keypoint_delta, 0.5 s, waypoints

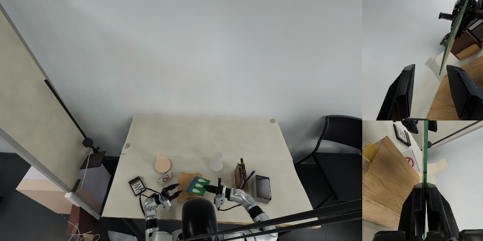R 121 928 379, -93 17 32, 0 -88 47, 3. L -16 921 373, 90 -23 37, 40 76 -52, 36. Camera 1077, 0 73 68, 100 1 0

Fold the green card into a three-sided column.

R469490554486469397482480398 L500500500498496502502503498
